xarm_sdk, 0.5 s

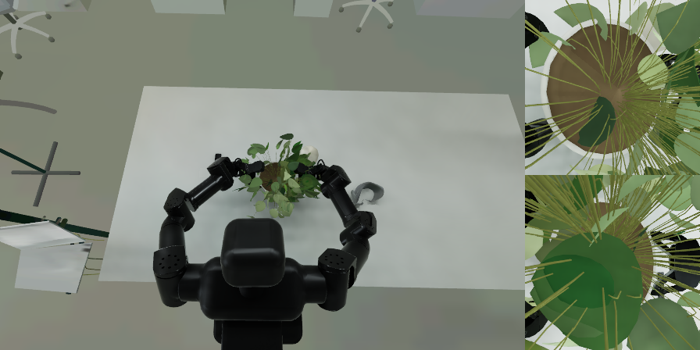R 478 -174 110, 3 65 -76, 100 -5 -1, 85. L 483 -17 105, -2 -62 -78, -100 2 1, 84. Camera 41 -24 1403, 34 0 -94, 1 -100 0
right.set_servo_cartesian([477.8, -174.3, 109.5, -179.6, -40.9, 87.1])
right.set_gripper_position(669)
left.set_servo_cartesian([482.8, -16.6, 105.2, 179.4, -38.3, -90.9])
left.set_gripper_position(662)

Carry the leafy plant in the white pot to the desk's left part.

right.set_servo_cartesian([480.2, -150.8, 121.8, -181.1, -43.5, 89.8])
right.set_gripper_position(635)
left.set_servo_cartesian([478.6, -42.1, 123.0, 180.5, -41.4, -93.5])
left.set_gripper_position(630)
